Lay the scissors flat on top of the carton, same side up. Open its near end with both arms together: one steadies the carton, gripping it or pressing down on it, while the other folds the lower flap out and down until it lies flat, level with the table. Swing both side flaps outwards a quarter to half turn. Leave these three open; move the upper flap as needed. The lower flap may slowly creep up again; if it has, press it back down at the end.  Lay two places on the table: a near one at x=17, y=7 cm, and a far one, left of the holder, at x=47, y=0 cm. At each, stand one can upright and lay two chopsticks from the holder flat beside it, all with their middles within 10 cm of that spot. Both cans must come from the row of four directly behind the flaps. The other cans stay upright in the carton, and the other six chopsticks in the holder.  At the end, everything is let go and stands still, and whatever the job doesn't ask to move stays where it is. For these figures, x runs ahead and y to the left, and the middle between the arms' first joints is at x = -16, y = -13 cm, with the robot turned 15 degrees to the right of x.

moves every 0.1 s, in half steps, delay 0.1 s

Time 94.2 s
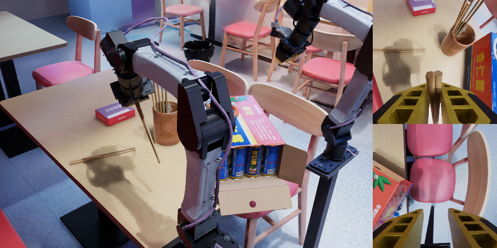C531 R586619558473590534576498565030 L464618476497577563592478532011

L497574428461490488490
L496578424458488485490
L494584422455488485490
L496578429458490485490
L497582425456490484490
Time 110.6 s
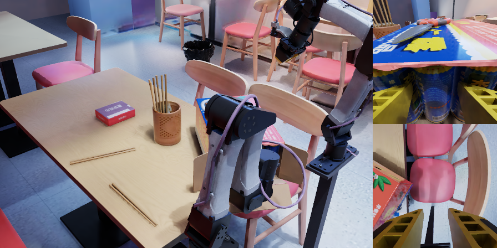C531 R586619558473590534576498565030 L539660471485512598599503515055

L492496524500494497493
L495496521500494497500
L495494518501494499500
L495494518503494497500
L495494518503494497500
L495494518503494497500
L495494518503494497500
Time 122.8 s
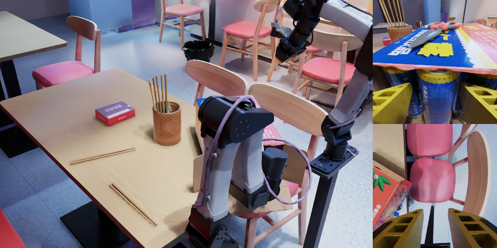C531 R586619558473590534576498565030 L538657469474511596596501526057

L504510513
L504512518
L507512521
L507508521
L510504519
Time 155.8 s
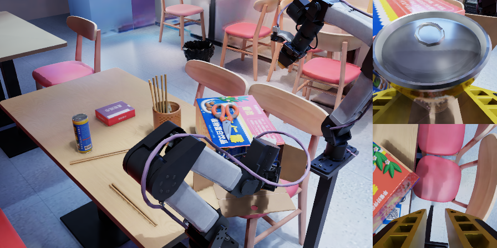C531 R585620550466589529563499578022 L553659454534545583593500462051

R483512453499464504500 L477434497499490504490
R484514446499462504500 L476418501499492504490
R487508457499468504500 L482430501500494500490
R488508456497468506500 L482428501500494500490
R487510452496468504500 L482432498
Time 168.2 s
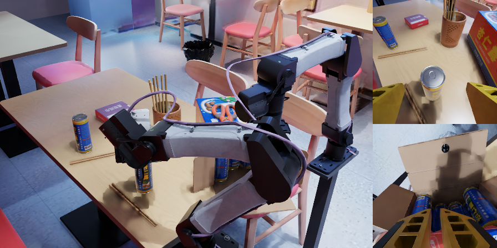C531 R553645455500600507400500500010 L470637450493547588599496510076

L493482498501498507500
L493484498501498507500
L494488497501498507500
L497494497
L499496499
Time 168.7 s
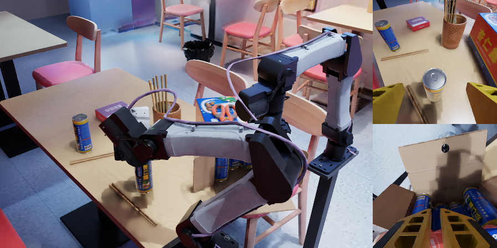C531 R553645455500600507400500500010 L470635450492546589599498511076

L497498500
hold
hold
hold
hold
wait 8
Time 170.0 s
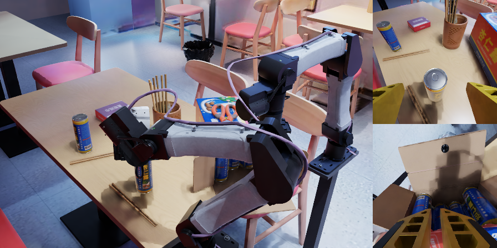C531 R553645455500600507400500500010 L469635450491546588599499511076

hold
hold
hold
hold
hold
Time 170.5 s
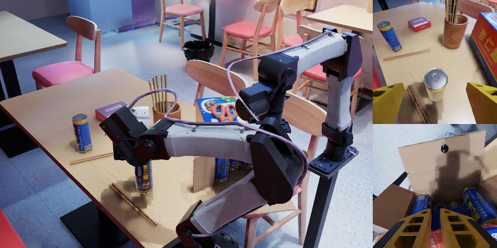C531 R553645455500600507400500500010 L469635450490546588599499511076

done
